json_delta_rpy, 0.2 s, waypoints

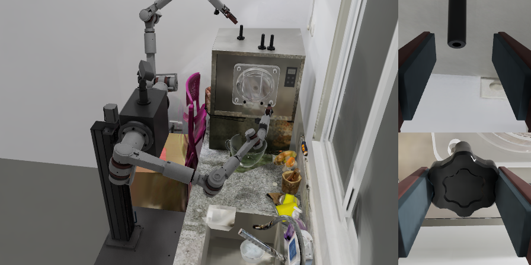R 669 233 585, 17 99 0, 1 -1 100, 40. L 437 551 969, 70 15 -70, -20 98 0, 39. Base. Head 24 24. Camera 569 -1527 1631, -13 81 -56, 99 16 0

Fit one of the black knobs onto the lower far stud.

{"right": {"position": {"x": 0.8, "y": 2.9, "z": -0.4}, "rotation": {"roll": 0.0, "pitch": 0.0, "yaw": -0.1}, "grip": 0.00}, "left": {"position": {"x": 0.0, "y": 0.0, "z": 0.2}, "rotation": {"roll": 0.0, "pitch": -0.1, "yaw": 0.0}}, "head": {"pan": -0.1, "tilt": 0.1}}
